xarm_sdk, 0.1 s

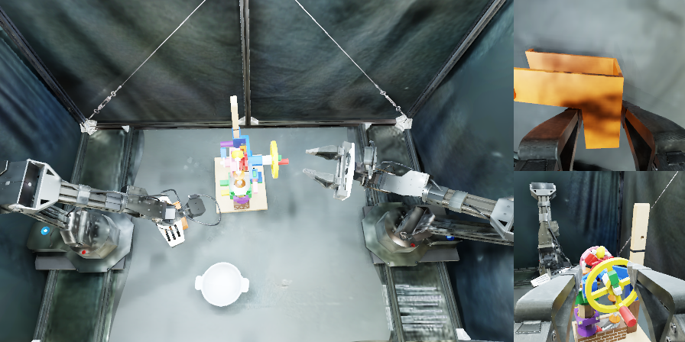R 119 -158 310, 20 96 21, 98 -21 3, 44. L 30 245 21, 7 4 -100, -90 -42 -8, 32. Camera -251 -6 1043, 43 -2 -90, -2 -100 2
right.set_servo_cartesian([118.8, -158.1, 310.1, 6.9, -77.6, -108.8])
right.set_gripper_position(617)
left.set_servo_cartesian([30.3, 244.9, 20.8, -175.2, 0.4, -64.9])
left.set_gripper_position(444)

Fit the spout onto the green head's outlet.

right.set_servo_cartesian([119.2, -158.7, 312.4, 5.9, -77.5, -107.9])
right.set_gripper_position(626)
left.set_gripper_position(279)
